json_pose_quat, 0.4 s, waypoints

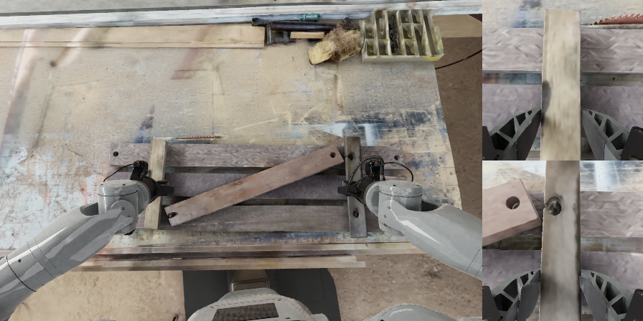R 280 -325 44, 34 -3 -94, -11 -99 -1, 43. L 339 242 44, 35 -3 -94, -10 -100 0, 42. Camera 169 -16 911, 24 1 -97, -9 -100 -3
{"right": {"position": [0.280, -0.325, 0.044], "rotation": [0.005, 0.983, -0.054, 0.175], "gripper": 0.043}, "left": {"position": [0.339, 0.242, 0.044], "rotation": [0.006, 0.983, -0.047, 0.176], "gripper": 0.042}}

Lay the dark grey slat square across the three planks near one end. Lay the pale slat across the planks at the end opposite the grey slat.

{"right": {"position": [0.279, -0.326, 0.035], "rotation": [0.006, 0.983, -0.053, 0.173], "gripper": 0.021}, "left": {"position": [0.337, 0.240, 0.035], "rotation": [0.009, 0.984, -0.048, 0.174], "gripper": 0.022}}
